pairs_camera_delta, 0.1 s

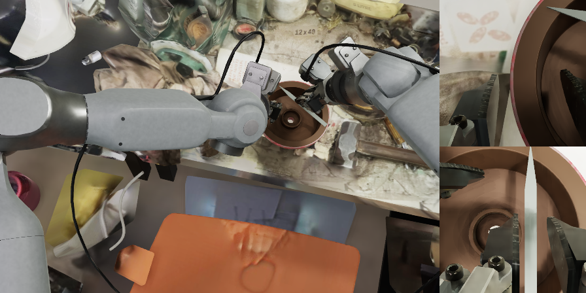R 171 -101 1117, -30 3 95, 70 -68 24, 21. L 95 -95 1149, 21 -14 97, 91 38 -15, 37. Camera 1098, 0 -34 -94

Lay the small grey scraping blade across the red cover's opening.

R: position x=+10 y=+1 z=-28 rotation rx=+0.2 ry=-0.3 rz=+0.1 grip=+1 | L: position x=-1 y=-4 z=-23 rotation rx=+0.0 ry=+0.0 rz=-0.1 grip=+1
